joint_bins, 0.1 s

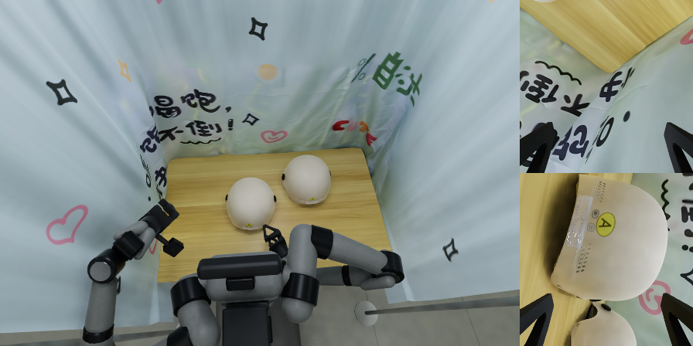R joints 3 84 -89 -145 -81 49 19, 207 -83 107, 83 43 -34, 27 21 94, 89. L joints -161 125 -116 -134 -5 -37 -88, 198 252 406, 57 2 -82, -52 78 -35, 89. Camera -108 -45 1221, 47 -2 -88, -7 -100 -2

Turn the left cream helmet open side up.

139 123 139 128 124 129 128 253 128 128 128 128 128 128 128 253
